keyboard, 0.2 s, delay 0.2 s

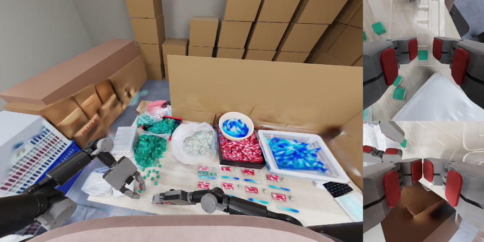R -162 878 162, -78 62 6, 62 79 -5, 11. L -251 878 207, 39 88 -26, -55 0 -83, 32. Base. Camera 901, 0 73 69, 100 -1 0

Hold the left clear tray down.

R> x1 L> d1 r7 z45
